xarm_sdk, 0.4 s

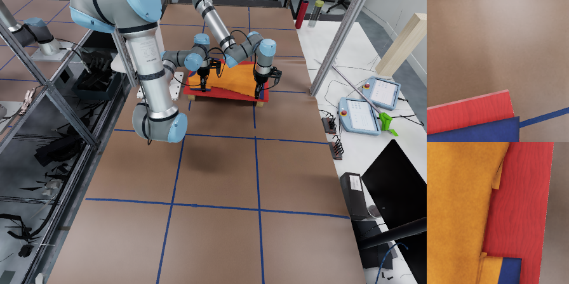R 288 -123 98, 0 0 -100, 2 -100 0, 32. L 605 -164 99, 1 0 -100, -28 -96 0, 33. Camera 400 -1130 979, -3 57 -82, 100 6 0
right.set_servo_cartesian([287.8, -122.7, 98.3, -179.9, 0.0, 1.3])
right.set_gripper_position(314)
left.set_servo_cartesian([604.9, -163.8, 99.1, 179.9, -0.5, -16.0])
left.set_gripper_position(317)

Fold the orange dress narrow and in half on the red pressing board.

right.set_servo_cartesian([286.3, -127.4, 100.4, -180.5, 0.4, 0.6])
right.set_gripper_position(0)
left.set_servo_cartesian([604.3, -164.4, 102.8, 179.5, -0.5, -16.0])
left.set_gripper_position(0)
